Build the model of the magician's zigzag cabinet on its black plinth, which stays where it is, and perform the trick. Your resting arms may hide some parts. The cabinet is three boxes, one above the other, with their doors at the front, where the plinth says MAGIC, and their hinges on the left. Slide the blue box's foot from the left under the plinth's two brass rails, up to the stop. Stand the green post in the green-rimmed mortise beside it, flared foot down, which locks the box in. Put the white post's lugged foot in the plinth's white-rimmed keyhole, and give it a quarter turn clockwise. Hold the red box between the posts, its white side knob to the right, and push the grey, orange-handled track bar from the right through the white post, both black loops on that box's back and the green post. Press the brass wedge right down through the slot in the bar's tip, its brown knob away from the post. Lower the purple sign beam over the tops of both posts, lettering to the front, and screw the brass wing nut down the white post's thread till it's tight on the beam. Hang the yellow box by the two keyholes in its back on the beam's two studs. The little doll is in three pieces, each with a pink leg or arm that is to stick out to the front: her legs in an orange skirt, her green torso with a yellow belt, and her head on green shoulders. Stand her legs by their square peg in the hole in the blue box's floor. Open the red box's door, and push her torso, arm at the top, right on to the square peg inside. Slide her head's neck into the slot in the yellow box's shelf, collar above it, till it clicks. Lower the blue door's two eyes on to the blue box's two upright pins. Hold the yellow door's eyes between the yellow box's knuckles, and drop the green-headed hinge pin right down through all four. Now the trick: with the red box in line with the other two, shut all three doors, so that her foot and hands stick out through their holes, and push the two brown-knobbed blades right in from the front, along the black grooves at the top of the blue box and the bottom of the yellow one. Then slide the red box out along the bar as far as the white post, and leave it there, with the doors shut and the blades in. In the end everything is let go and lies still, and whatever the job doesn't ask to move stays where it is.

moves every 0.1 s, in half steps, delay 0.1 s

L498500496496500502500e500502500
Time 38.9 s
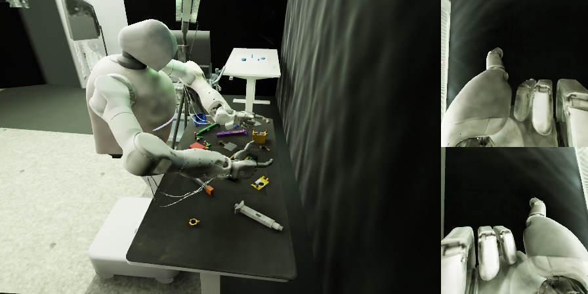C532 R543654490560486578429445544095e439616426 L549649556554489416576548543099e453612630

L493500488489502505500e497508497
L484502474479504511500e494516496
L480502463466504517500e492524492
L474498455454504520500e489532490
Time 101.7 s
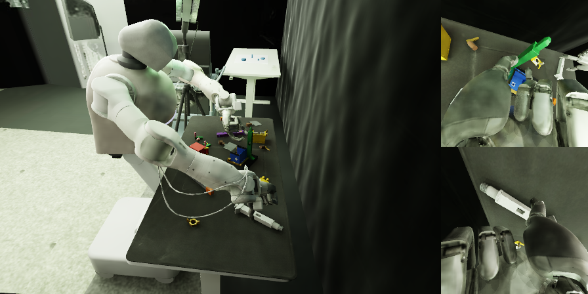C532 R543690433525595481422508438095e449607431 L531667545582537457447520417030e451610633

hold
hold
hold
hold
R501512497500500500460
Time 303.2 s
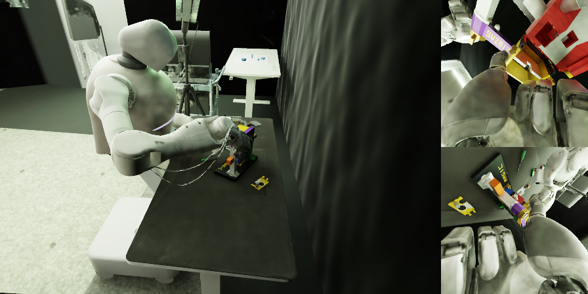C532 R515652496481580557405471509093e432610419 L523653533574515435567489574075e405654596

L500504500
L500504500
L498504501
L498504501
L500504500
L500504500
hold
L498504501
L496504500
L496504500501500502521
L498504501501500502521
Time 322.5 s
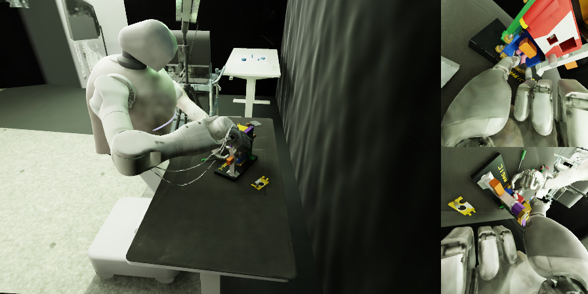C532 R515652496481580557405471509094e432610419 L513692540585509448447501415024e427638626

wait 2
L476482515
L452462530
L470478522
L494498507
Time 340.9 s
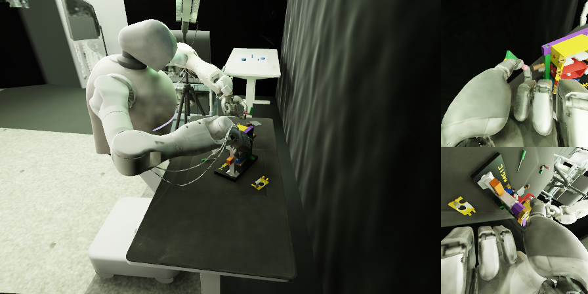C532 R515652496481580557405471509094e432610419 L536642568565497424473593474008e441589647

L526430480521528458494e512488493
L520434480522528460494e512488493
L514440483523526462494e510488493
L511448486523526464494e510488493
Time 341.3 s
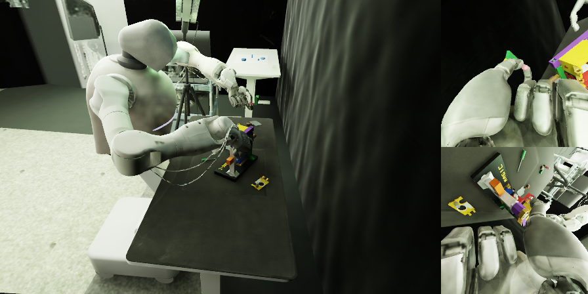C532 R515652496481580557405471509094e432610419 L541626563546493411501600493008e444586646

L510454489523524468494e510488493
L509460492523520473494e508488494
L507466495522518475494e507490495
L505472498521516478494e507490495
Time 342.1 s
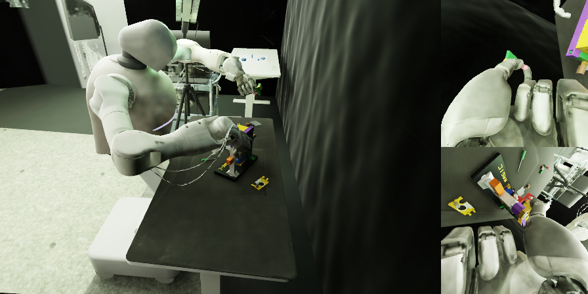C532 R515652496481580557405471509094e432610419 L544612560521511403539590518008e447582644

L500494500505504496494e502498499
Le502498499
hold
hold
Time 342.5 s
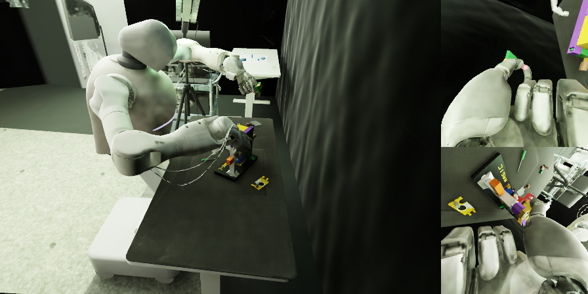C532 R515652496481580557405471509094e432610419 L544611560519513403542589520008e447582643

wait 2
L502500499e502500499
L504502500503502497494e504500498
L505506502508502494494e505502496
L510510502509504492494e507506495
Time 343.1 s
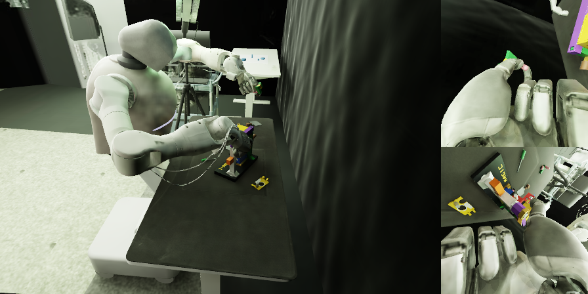C532 R515652496481580557405471509094e432610419 L544611560518515403543588521008e447582643

L512514503511506491494e510508493
L514518503515508489494e511508491
L517522504519508488494e513508490
L518524505520510485494e513510490
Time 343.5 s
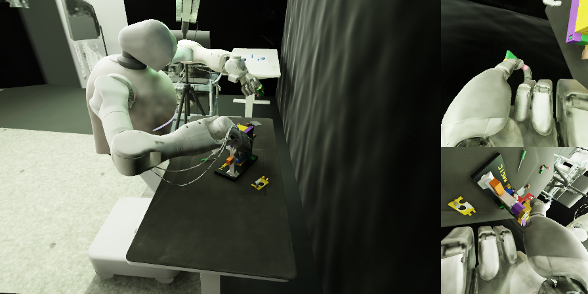C532 R515652496481580557405471509094e432610419 L547614560515523404551581528008e449583641

L518528507523512483494e514514487
L521534508526512484494e516516486
L522538510527512486494e517516484
L521542513530512485494e517518484
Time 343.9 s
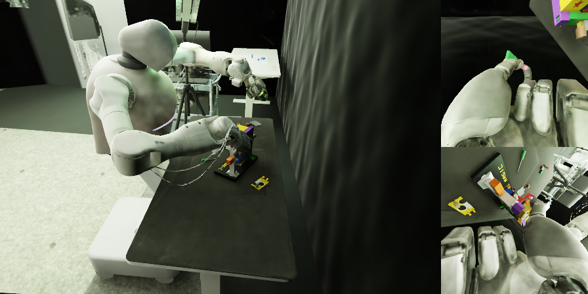C532 R515652496481580557405471509094e432610419 L551621562511539409563568537008e453586639

L522548516533514486494e516520482
L521552519534514487494e517522479
L521554523536514488494e515522480
L521558528537514490494e516524478
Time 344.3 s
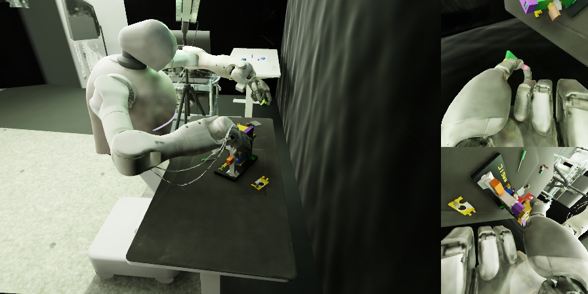C532 R515652496481580557405471509094e432610419 L555632566507560421574550545008e456591635

L521562532538512492494e515526478
L519566538541512493494e514526477
L516568541541512495494e514528477
L513568545541510499494e511530475
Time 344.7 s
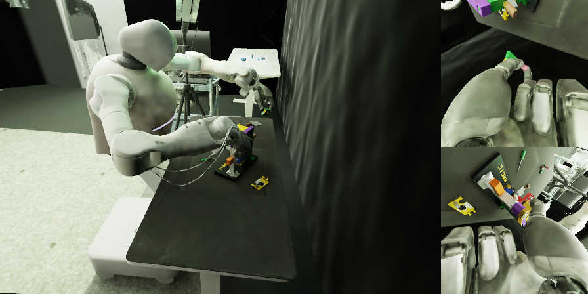C532 R515652496481580557405471509094e432610419 L560647574505582442581530550008e459596630

L509568551542510501494e511530475
L506568554543508503494e509530476
L503566557544508505494e507530475
L498564560544506505494e505530476
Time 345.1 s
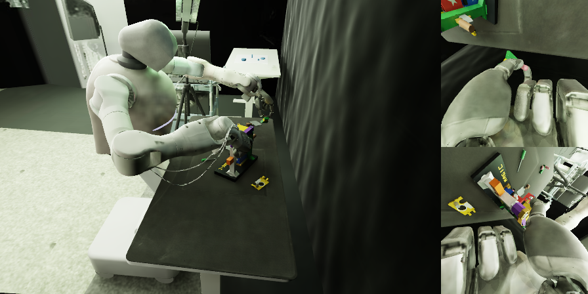C532 R515652496481580557405471509094e432610419 L562662586501596472585514552008e461603625

L493562560543506508494e503530477
L488558562542504510494e502530475
L485554561540504511494e501528478
L481550561540502511494e500528476
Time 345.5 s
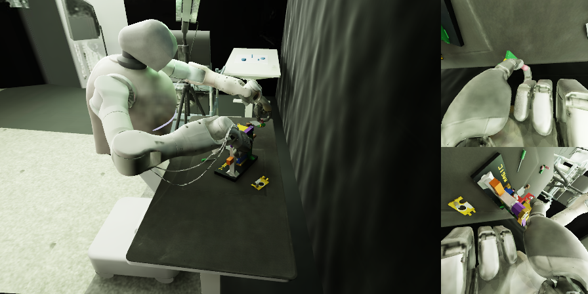C532 R515652496481580557405471509094e432610419 L560676601494600505586503551008e462609619

L477544558538502512494e499528478
L475540557537502514494e499526477
L474534551532500514494e499524478
L474530544530500513494e498522481
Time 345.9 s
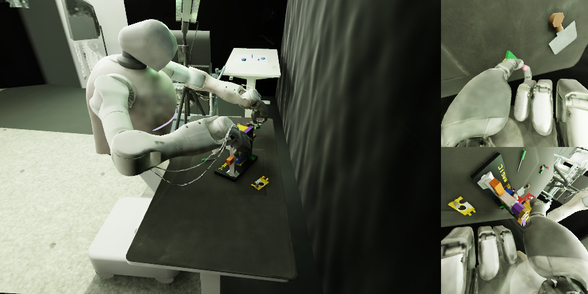C532 R515652496481580557405471509094e432610419 L555686615485593533587496550008e462615615

L473526542530500513494e496520482
L475522537527500512494e495520485
L477518532524502509494e494518487
L479514527519502509494e494514492
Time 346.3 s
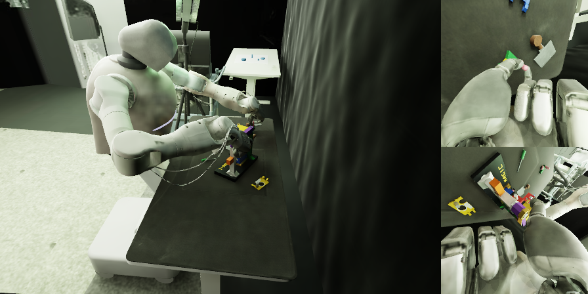C532 R515652496481580557405471509094e432610419 L549691624477582552587494548008e461619611

L480512524517500508494e498512490
L485508515514500507494e498510490
L488504512511500504494e499506492
L493504505e498504496
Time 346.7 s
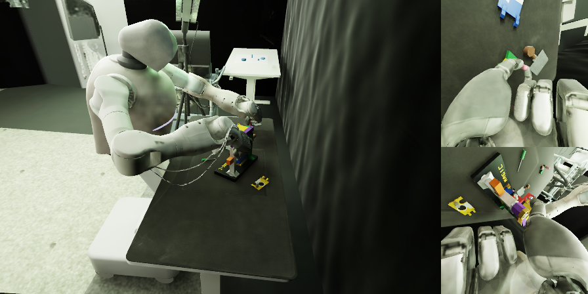C532 R515652496481580557405471509094e432610419 L545693629473574562588493547008e460621609

L498502505e500500496
hold
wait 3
L500510500
L502518499502498499494
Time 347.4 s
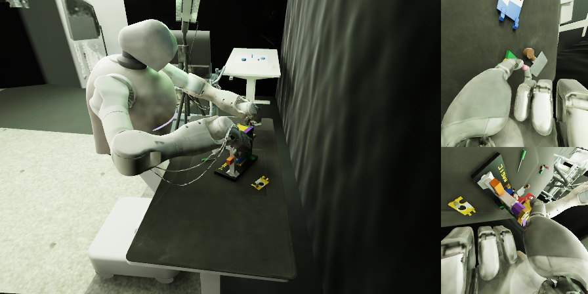C532 R515652496481580557405471509094e432610419 L544694630473573562588492547008e460622609

L501516497
L501506497
Le503492503
L500500500500500500514e504492505
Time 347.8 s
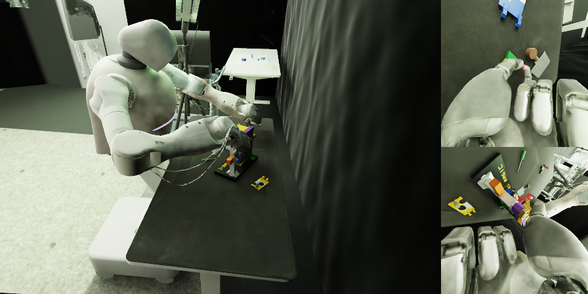C532 R515652496481580557405471509094e432610419 L544696630472573563587492548008e461622606

L500500500500500500507
hold
hold
hold
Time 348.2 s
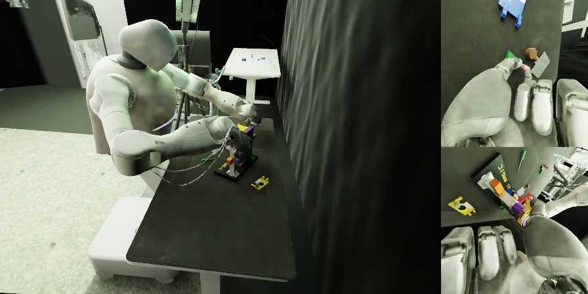C532 R515652496481580557405471509094e432610419 L544696630472573563587492548013e462621606

hold
L499496498500500500514
L497490499500500500514
L503464488500500500507
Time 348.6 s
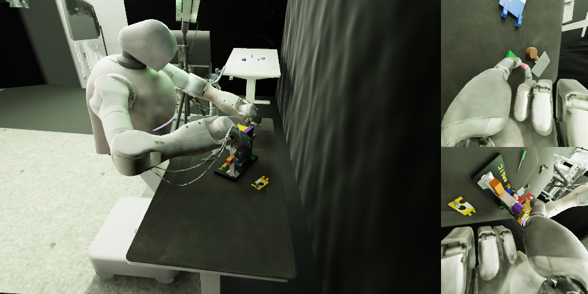C532 R515652496481580557405471509094e432610419 L544696629473573563588492548020e461621607

L512438473
L508460483
L502492499
hold
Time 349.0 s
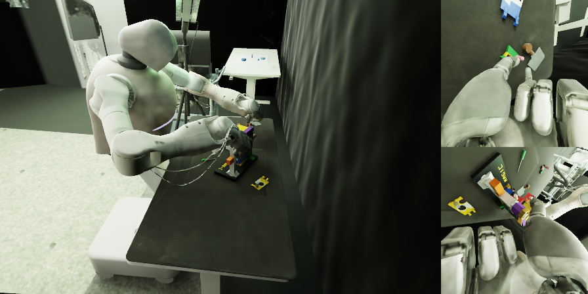C532 R515652496481580557405471509094e432610419 L546687626473573563588492548024e461619610

hold
hold
L500502500494500501500e498498505
L501508506481502502500e494494522
L501512513467504499500e488486542
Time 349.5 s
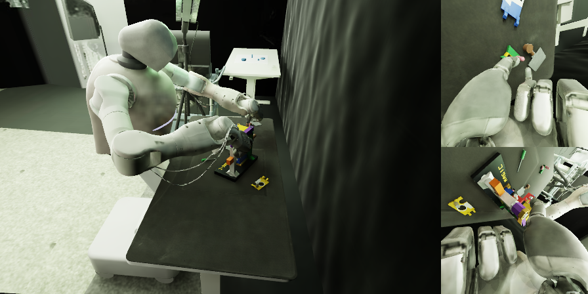C532 R515652496481580557405471509094e432610419 L546688626473575560588494548024e461619612

L501508513457506497500e482482558
L500498511453510497500e477478562
L501486506452512495500e473474562
L499478503456510493500e474476555
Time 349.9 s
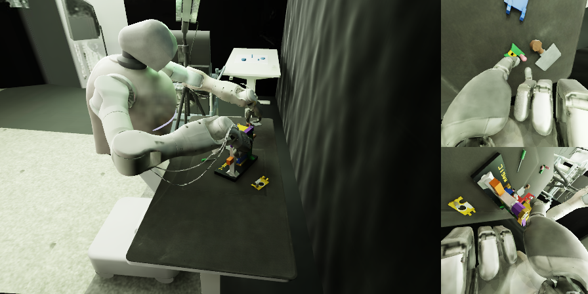C532 R515652496481580557405471509094e432610419 L546689626477592533591508541024e457615622

L497474503466510493500e477480543
L497482503481506495500e485486526
L499494503493502499500e495494509
hold
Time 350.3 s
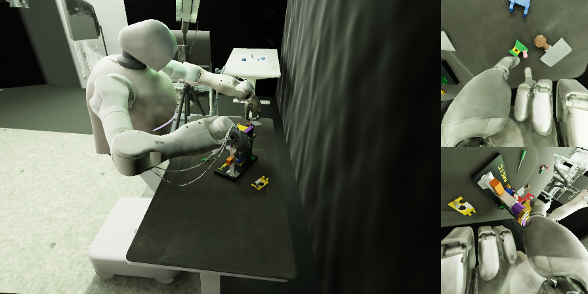C532 R515652496481580557405471509094e432610419 L546684626482597514593512534024e453611631

hold
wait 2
L500504500497500499500e500500500
L498514496488504497500e497498503
L498522495474508496500e495496509
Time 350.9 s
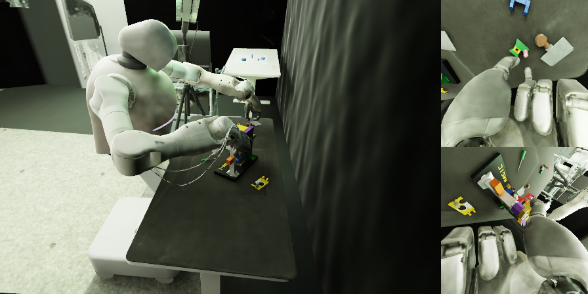C532 R515652496481580557405471509094e432610419 L546684625483598513594512533024e453611631

L497524499466512493500e493494510
L498518505466514487500e491492515
L495508513466514482500e489492516
L494496520470514481500e489492516
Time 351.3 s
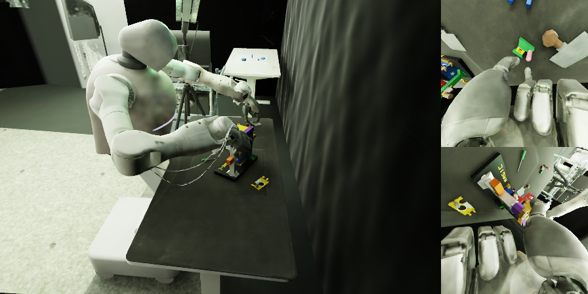C532 R515652496481580557405471509094e432610419 L545689625491599488597511520024e451610633

L493490525479514481500e490494513
L494490522485512485500e493496510
L496494515492506491500e497498503
L499496507e497498503
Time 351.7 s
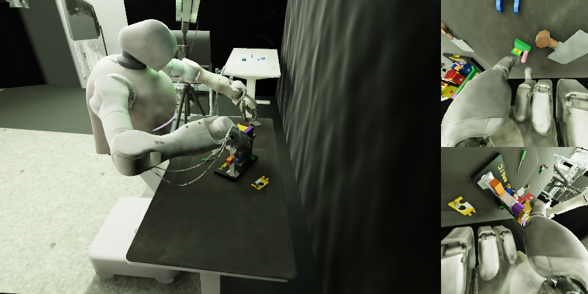C532 R515652496481580557405471509094e432610419 L544687629502596473600501509024e449608636

hold
hold
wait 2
L498512496
L499524494
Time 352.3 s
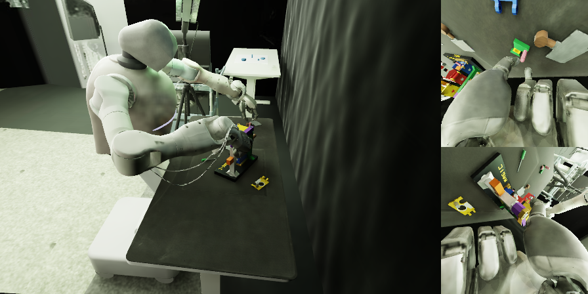C532 R515652496481580557405471509094e432610419 L544687630503596473600500509024e449608636

L499522494
L499518494
L500520496
L500520496
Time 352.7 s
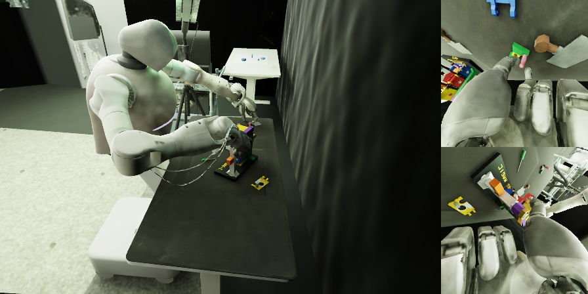C532 R515652496481580557405471509094e432610419 L544691629503596472600500509024e450611633

L500514496
L501506497
hold
L500504496498500501492
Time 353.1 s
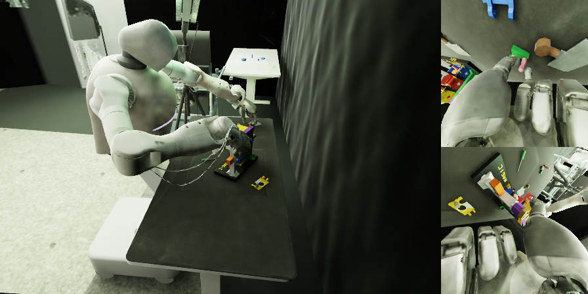C532 R515652496481580557405471509094e432610419 L544694628503596472600500509024e451612631

L502506490498500501492
L501504493500500500479
L500502500500500500483
L501500502500500500495
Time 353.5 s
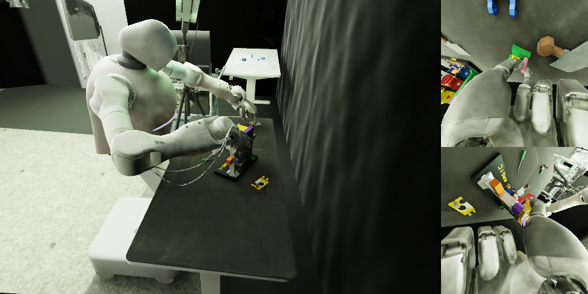C532 R515652496481580557405471509094e432610419 L544694627502596472600500509007e452613630

L501500497500500500495
L500500500500500500495
L499470503
L500440500
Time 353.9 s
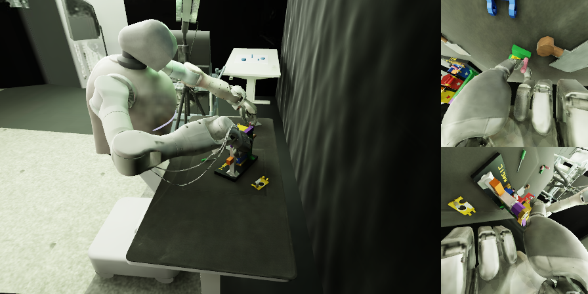C532 R515652496481580557405471509094e432610419 L544693627502596471600500509007e452612631

L501460506
L500490504
hold
hold
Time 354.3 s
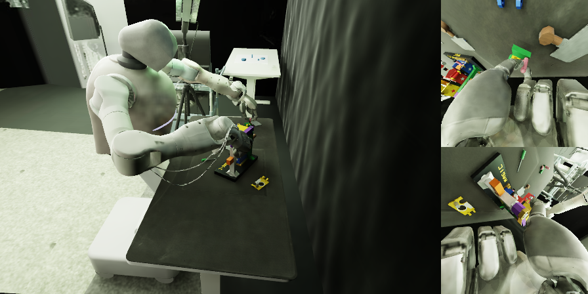C532 R515652496481580557405471509094e432610419 L544687627503596472600500509006e449608636

L499500498e500500500
L501498493497500499496e498500501
L501496488493498499496e498500501
L503494481490498498496e497502503
L503492477488496497496e495502504
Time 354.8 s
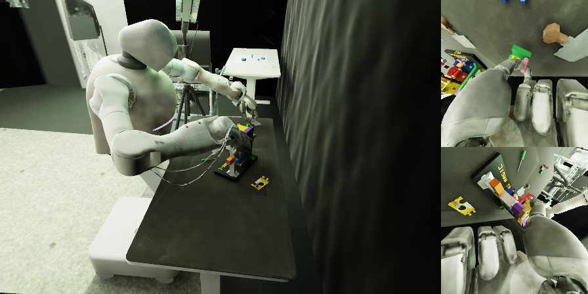C532 R515652496481580557405471509094e432610419 L544686625503595468600500510006e449609636

L502488471483496496496e493502505
L502486469481496495496e493502505
L502484464479494496496e492502506
L503480462475492498496e492502506
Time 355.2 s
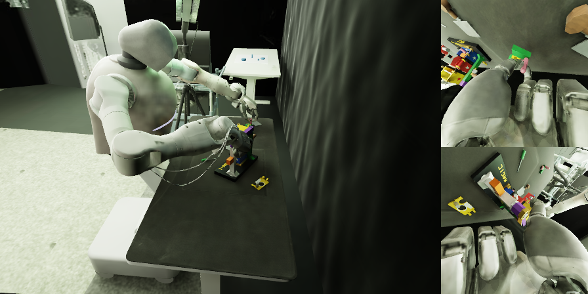C532 R515652496481580557405471509094e432610419 L545683618507589456599499514006e447609637

L504476459472492497496e492502506
L502474460470490496496e488502507
L502470460468488497496e487502510
L502468460467488499496e489502509
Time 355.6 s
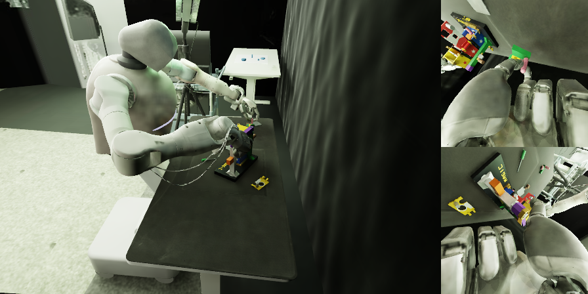C532 R515652496481580557405471509094e432610419 L546677609513577438598500521006e445609639

L500464461465488500496e486502508
L499462463462486499496e485502511
L500460465461484502496e485500511
L500458470460484504496e485500511
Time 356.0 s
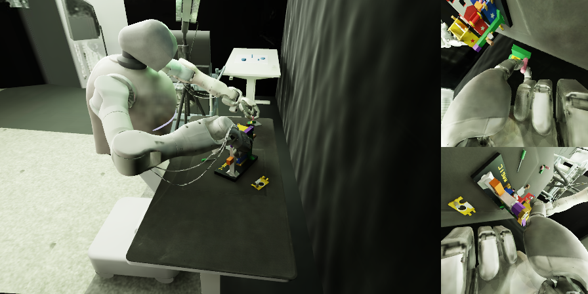C532 R515652496481580557405471509094e432610419 L546668600520557420595508530006e442610641

L500458474460484504496e485500511
L497460477459482505496e484500509
L496460480456482508496e483500512
L495462483455482513496e482500510
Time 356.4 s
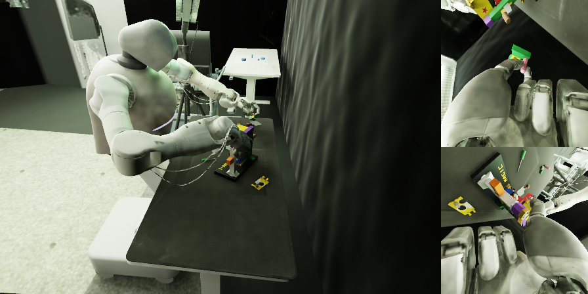C532 R515652496481580557405471509094e432610419 L546658595530530409590523537006e439610643

L494466487458480514496e483498512
L494470492456480515496e483498512
L493472494455482517496e482498510
L489478494456482519496e482496510
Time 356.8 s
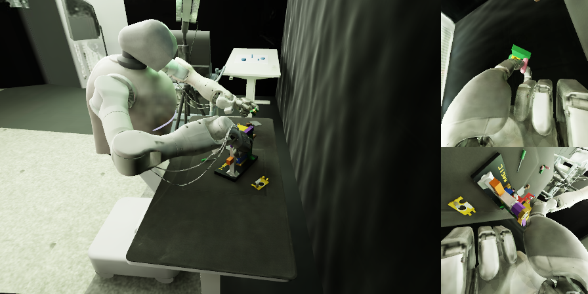C532 R515652496481580557405471509094e432610419 L546650593542502409581546538006e435610645

L488484497457482521496e482496510
L486488497457482526496e482496510
L483494496457482527496e482494510
L480500494458484529496e482494510
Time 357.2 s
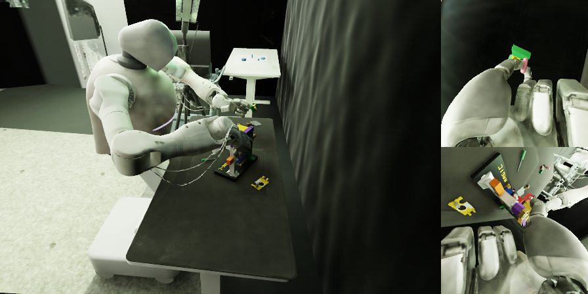C532 R515652496481580557405471509094e432610419 L543646593556481419565570528006e431609647

L477504493458486529496e484494509
L474508490459486531496e484494509
L472512486460488533496e484492509
L468514481461490535496e484492509
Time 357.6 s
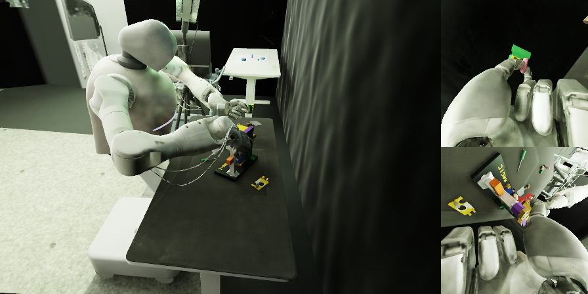C532 R515652496481580557405471509094e432610419 L539648592570471435544590508006e428607649

L464516478463490536496e484492509
L458518475463492536496e484492509
L455520472464494538496e486490508
L453520468466494537496e488490507
